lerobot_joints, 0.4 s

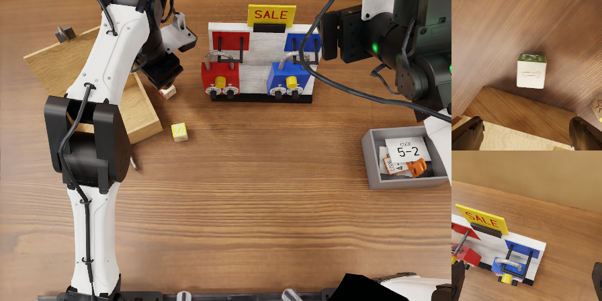R joints 10 85 93 -45 -5 -4, 419 -163 358, 77 22 -60, 27 -96 0, 90. L joints -11 137 126 -76 -2 37, 469 169 98, 6 1 -100, -73 -68 -5, 59. Camera 12 24 910, 33 0 -94, -2 -100 -1
{"right_j1.pos": 9.8, "right_j2.pos": 85.2, "right_j3.pos": 92.5, "right_j4.pos": -44.6, "right_j5.pos": -4.6, "right_j6.pos": -3.9, "right_grip.pos": 99, "left_j1.pos": -10.5, "left_j2.pos": 137.4, "left_j3.pos": 126.1, "left_j4.pos": -76.2, "left_j5.pos": -1.8, "left_j6.pos": 36.6, "left_grip.pos": 64}

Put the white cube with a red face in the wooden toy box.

{"right_j1.pos": 9.8, "right_j2.pos": 85.2, "right_j3.pos": 92.5, "right_j4.pos": -44.6, "right_j5.pos": -4.6, "right_j6.pos": -3.9, "right_grip.pos": 100, "left_j1.pos": -11.6, "left_j2.pos": 146.9, "left_j3.pos": 139.6, "left_j4.pos": -84.3, "left_j5.pos": -2.5, "left_j6.pos": 40.4, "left_grip.pos": 63}
